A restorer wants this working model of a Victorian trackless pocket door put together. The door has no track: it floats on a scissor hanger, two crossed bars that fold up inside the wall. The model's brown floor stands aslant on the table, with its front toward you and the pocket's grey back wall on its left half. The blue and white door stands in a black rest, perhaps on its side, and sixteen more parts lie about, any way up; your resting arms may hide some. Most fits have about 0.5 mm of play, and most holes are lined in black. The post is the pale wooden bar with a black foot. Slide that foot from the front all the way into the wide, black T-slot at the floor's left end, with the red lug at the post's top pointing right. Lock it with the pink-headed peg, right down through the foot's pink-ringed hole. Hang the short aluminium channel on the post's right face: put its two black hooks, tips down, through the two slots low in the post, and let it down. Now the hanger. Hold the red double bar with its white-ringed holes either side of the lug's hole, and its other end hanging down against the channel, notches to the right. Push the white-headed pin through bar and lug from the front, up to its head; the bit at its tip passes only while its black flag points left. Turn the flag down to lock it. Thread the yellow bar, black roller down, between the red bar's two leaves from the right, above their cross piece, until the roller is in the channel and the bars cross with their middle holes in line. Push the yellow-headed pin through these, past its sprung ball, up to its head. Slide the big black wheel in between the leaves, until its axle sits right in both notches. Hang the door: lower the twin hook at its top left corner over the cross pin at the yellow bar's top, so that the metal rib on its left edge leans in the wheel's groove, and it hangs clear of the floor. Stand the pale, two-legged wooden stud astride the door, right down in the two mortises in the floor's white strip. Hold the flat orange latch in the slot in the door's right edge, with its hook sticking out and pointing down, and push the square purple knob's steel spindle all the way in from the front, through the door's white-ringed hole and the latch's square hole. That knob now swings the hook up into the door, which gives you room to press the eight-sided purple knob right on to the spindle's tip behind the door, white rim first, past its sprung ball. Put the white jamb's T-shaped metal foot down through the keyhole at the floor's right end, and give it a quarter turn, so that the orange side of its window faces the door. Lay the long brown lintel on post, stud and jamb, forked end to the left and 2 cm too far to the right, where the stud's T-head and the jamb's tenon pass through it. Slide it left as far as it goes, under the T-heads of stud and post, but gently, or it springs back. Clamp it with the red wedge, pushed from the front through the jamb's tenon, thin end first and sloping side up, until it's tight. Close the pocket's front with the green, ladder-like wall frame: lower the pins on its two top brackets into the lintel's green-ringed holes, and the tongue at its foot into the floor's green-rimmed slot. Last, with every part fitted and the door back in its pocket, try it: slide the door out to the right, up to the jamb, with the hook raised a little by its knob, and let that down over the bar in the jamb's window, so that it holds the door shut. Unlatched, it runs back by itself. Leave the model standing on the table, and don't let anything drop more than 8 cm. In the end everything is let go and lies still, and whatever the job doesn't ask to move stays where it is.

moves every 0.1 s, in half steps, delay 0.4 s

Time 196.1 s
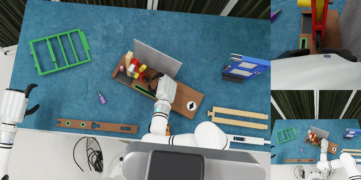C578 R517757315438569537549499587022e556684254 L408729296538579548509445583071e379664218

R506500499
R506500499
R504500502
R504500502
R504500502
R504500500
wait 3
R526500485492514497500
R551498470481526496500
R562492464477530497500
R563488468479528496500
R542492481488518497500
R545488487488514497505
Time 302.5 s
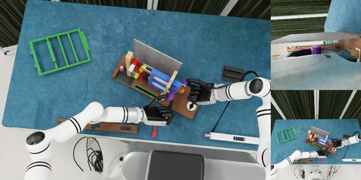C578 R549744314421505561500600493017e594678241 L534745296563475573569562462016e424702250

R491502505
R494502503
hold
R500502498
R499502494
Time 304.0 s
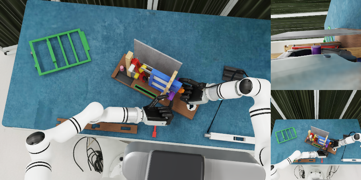C578 R543745313421505561500600493017e594679241 L534745296563475573568562462016e424702250

R504502500
R504502500
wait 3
R502500498500498502490 L502500500
R499500494501498506490 L502500502
R497502492501500506490
R493502493
R491500491498498500490
R493500491496498498490
R493500489496498496490
R495500491495498495490 Le499490508
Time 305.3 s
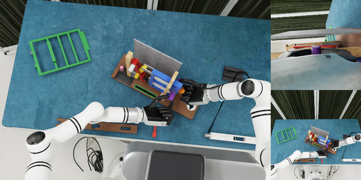C578 R543745313420502561498600494017e594679240 L534745296564476573568562461016e425702250

R495500495 Le499490508
R495500495
R495500495
R495500495
R495500495
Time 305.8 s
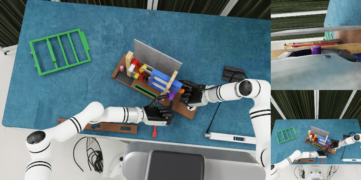C578 R542745311420506560501600491017e594679240 L534745296563475573569562462016e425701251

R497500494
R497500494
R498500496
R496500496
R496500496
R498500496
R498500496
R496500496
R496500496500498502514
R498500496500498502505
R498502496
R496502496
R496502496
R496502496
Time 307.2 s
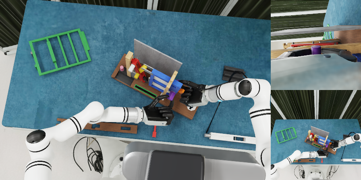C578 R543745311420506560501600491017e594679240 L534745296563475573568562461016e425701251

R496502496
R497502494498500500511
R497500494498500500511
R499500494500498500511
R504498502502500500509
R517496494502502500506
R527494489
R533494490
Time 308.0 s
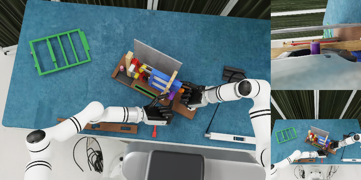C578 R542745310419507559501599490022e595679239 L534745296563475574569562462016e425701251

R520494498
R514492498
R514492498
R518494498
R516494498
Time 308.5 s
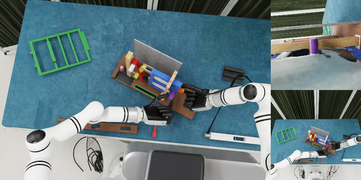C578 R547745306420507559501599490025e598679236 L534745296563475574569562462016e425701251

R516492498
R516492500
R512492503
R507492505
R503494506
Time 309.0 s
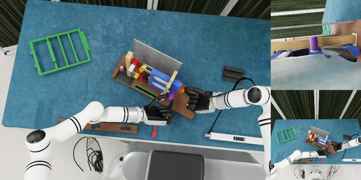C578 R549745304420507559501599490025e600679234 L534745296563475573569562462016e425701251

R503494508
R503494508
R503494508
R503494508
R503494508
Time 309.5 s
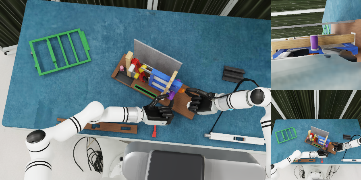C578 R551745303420507559501599490025e601679233 L534745296563475573569562462016e425701251

R503494510
R503496508
R503496506
R501496506
R501496506
R501496506
R501496506
R501496506
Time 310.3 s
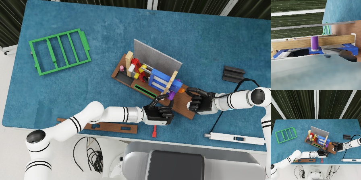C578 R551745303420507559501600490025e601679233 L534745296563475573569562462016e425701251

R500496504
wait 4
R527496487502498498500
R553490472503498494500
R546496478501502494500
R532488496508498485500
R531478510517496474500
R542474515520494465505 L500500500505500509490
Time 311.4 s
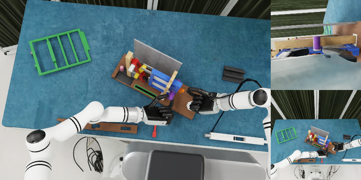C578 R556743301420507559503600492025e603678231 L534745296563475573569562462016e424701251

R540480513518492466505 L500500500511500521490
R537484510516492466505 L498500500517500526490
R535488508516490466500 L496502502517500526490
R535494504514488464505 L496502502517500524490
R532500502512488464500 L496502502517502526490
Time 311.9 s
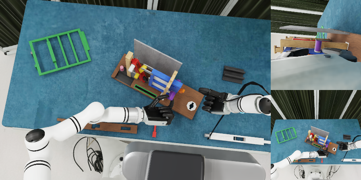C578 R564738303420517558524597504027e607672226 L534745296564478573565567463016e424697254

R528508501512486464505 L496502502517502526490
R526512499512486464500 L498500504517502526490
R523518493510486465505 L498500504515500524490
R519522492508484465500 L498500502515500524490
R519528490508484467500 L498500502515500524490
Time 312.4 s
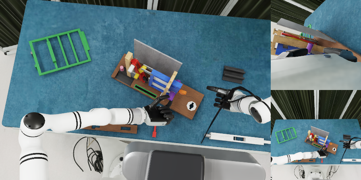C578 R572737304423534554550584519030e609665225 L534745296569483571548583473016e429679265

R519532488508484467500 L498500502515500526490
R516536480508482467505 L498500502515500526490
R516536478508482467505 L500500502515500524490
R517534476510482467505 L500500502515500524490
R519534474510482469500 L498500500515500524490e607442451
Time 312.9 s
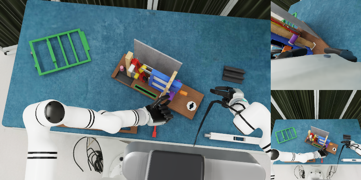C578 R578743303430552549569564533032e609665226 L534745296572490569529594484016e447658270

R523530469513480470505 L498500500513500525490e608448439
R525524469515480470505 L500500500517506528490
R530518464515480472505 L500500500510502517514
R532512462517480474500
R539504459517480476505 L498500500500500500511
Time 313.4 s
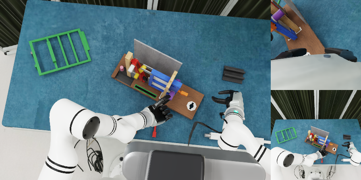C578 R583750297439565545578539550035e609670223 L534745296572497569509599495016e469644263

R541498457519478476505 L496500500
R551492454519476476505 L496500498500500500511e516496486
R554490449518476478505 L498498498500500500511e522494481
R558492447516474478500 L496496486504508502507
R558496445512474478500 L486498482
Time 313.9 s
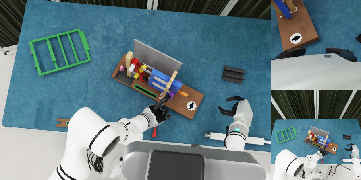C578 R591751289447571546573511568038e613674209 L534745296573499568502600499017e479640256

R539500459504482485500 L486498488
R537510459500480486500 L489494491
R539518453500472484500 L484494488e520494480
R539520455496478484500 L487498489e521496477
R527530459492478487500 L501496494504506502500
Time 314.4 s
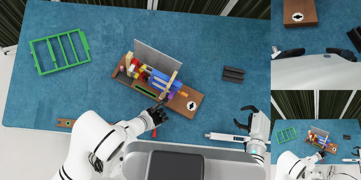C578 R604749277449573545559491581040e616669191 L531746293573500568502600498025e482639254

R525540457490472487500 L502496500
R524538461490478487500
R518536466491480491500
R512538468491478495500
R512542464489478493500
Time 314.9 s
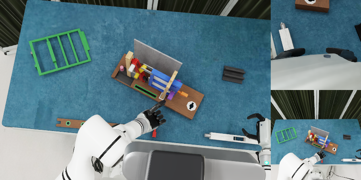C578 R611755267447579532540489591040e616666186 L529745291573499568502600499025e484639251

R504524481494486497500 Le513500488
R502520486496488498500 Le512500486
R502520486496488498500 L504500498
R502524484494488497500
R501518488496490498500
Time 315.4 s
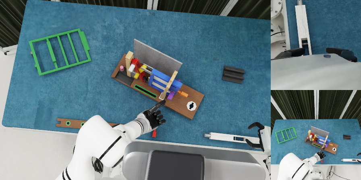C578 R615763260448583518525494597040e616667188 L528745291572499569502600499025e485639251

R501514490496492498500
R499514490496492498500
R499514492498492498500
R501514492498494498500
R499512492498494500500
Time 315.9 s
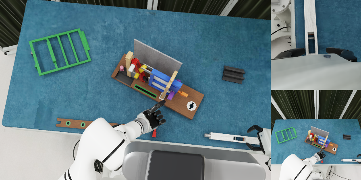C578 R617767256447584511517498599040e616669190 L528745291573499568502600499025e486639249

R498506496
R496504498 Le507500493
R496502500 Le507500493
R496502500
hold
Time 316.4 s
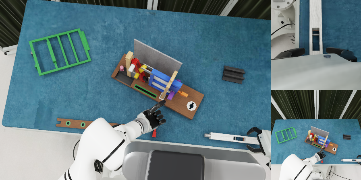C578 R617769255447585507512500599040e616671191 L528745291573499568502600499025e486639249

hold
hold
hold
hold
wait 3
R492514501 L481492494498516500500
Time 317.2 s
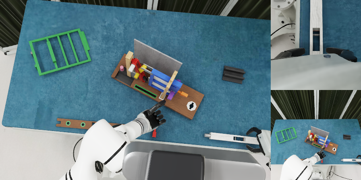C578 R617769255447585506512500599040e616672191 L528745291573499568502600499025e484638250

R484528502 L464484488496532500500
R482530502 L448482488494536501505
R488526501 L450482488496536500505
R494516501500502500490 L450486486498536502505
R496508498500502500490 L450486486500536502500
R500504500500502500493 L450488488504538504505
L452488488511540505505
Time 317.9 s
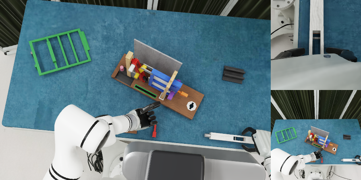C578 R614774255447585506511500599040e615675192 L521742288588501548501600497027e469635260

R502502500500502500471 L454490485513540507505
R504500500500502500472 L456492487513536507500
R502500500500500500480 L460492489515536508505
R502500500500500500480 L463492490517534510505
R502500500500500500480 L467492492522530512505e479480492
